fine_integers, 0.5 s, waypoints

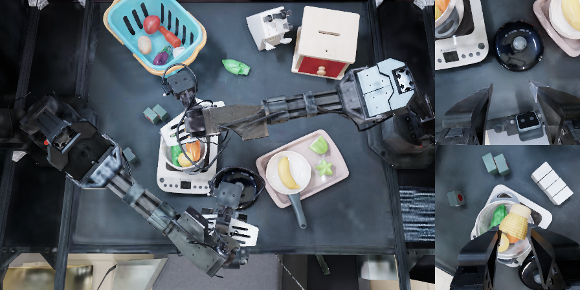R -34 111 148, 26 30 -92, 48 -87 -15, 30. L -229 18 97, 49 -8 -87, -17 -99 0, 49. Camera -314 27 1000, 27 1 -96, 1 -100 -1
-3368,11067,14846,-27833,-6711,-4778,2991,-22862,1841,9715,29854,-2511,7978,4874

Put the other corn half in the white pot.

-4559,12296,14257,-27390,-7061,-4730,0,-22853,1854,9794,29840,-2503,7962,4934
